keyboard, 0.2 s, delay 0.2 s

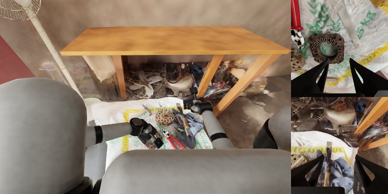R 334 610 538, 11 66 75, 98 -18 2, 89. L 10 682 298, 2 100 0, -73 1 -69, 56. Base. Camera 761, 0 72 70, 100 0 0

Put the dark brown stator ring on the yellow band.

L> a15 f27 q1 j1
